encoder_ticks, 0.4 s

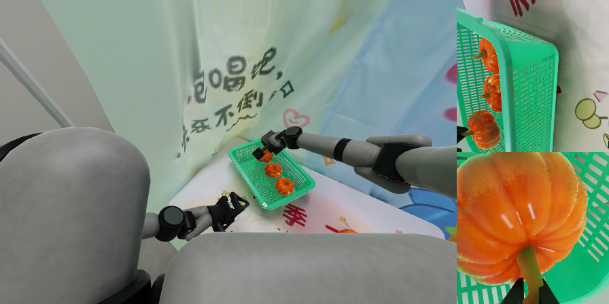R joints -45 26 -60 -68 -52 7 -47, 636 -148 123, 46 -5 -89, 71 62 33, 8. L joints -24 69 -81 -126 -68 4 -2, 301 22 147, 36 -73 -58, -26 52 -81, 89. Torso joints 684. Base. Camera 66 61 686, 69 0 -72, 0 -100 1
1538,2340,1362,1269,1459,2124,1518,8,1776,2829,1124,617,1277,2098,2024,89,684,0,0,2048

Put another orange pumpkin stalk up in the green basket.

1550,2314,1375,1306,1442,2122,1531,0,1776,2829,1124,617,1277,2098,2024,90,684,0,0,2048
